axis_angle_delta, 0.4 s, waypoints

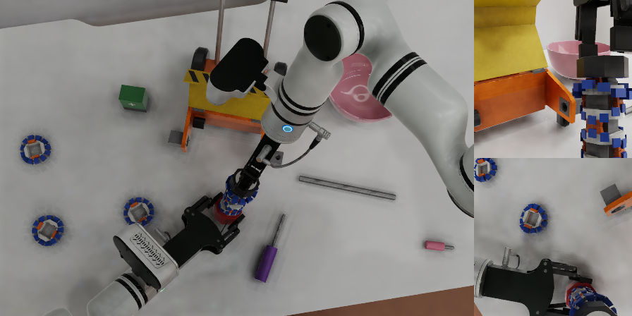R 340 -41 138, -23 31 -92, 71 -59 -38, 58. L 309 4 26, 53 -75 -39, -82 -58 0, 45. Camera 152 9 975, 25 -4 -97, -15 -99 0

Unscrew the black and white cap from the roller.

right position: -0.4 0.8 -1.5; rotation: 0.89 -0.04 -0.45 0.4; gripper: 5.8
left position: 0.0 0.0 0.0; rotation: 0.05 0.82 -0.58 0.1; gripper: 0.0
